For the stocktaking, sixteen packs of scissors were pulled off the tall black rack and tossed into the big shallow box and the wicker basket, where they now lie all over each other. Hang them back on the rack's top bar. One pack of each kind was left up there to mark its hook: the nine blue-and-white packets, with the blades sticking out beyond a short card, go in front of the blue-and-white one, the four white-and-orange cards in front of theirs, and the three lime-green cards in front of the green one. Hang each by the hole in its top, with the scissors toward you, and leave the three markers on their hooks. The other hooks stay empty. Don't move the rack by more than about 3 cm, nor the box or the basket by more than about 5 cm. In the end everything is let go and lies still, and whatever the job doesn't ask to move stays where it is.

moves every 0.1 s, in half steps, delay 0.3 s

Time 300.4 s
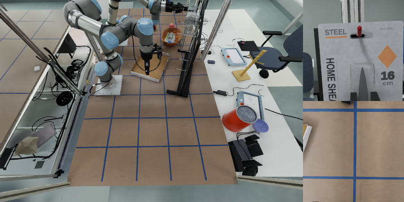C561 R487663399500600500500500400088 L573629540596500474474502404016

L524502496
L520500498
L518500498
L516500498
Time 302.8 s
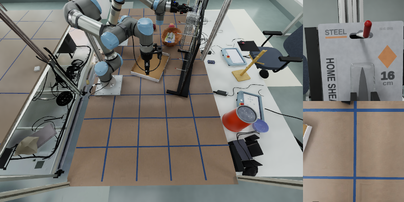C561 R487663399500600500500500400088 L582629537596500472472502404016

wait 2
L500500500500502500540
L500502500500502500540
L498502500500500500540
L496502502500500500540
L496502502500500500540
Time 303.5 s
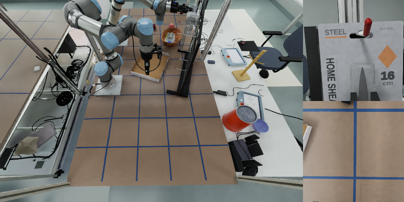C561 R487663399500600500500500400088 L582629537596500471471502404016

L496502502500500500540
L496500502500500500532
L496498500500500500532
L498496500500500500522
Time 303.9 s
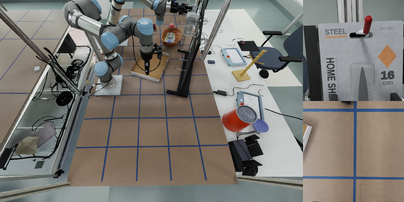C561 R487663399500600500500500400088 L582630537596500471471502404056

L498496500500500500507
hold
hold
hold
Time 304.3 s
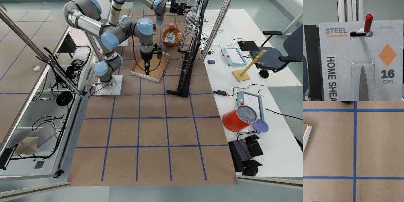C561 R487663399500600500500500400088 L582630537596500471471502404088

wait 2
L484502504
L450502515
L434500521
L440500519
L458500515
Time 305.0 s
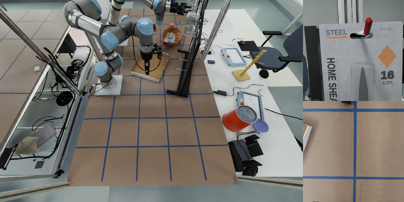C561 R487663399500600500500500400088 L581630538596501471471502404088

L476500508
L488500504
L494498502
hold
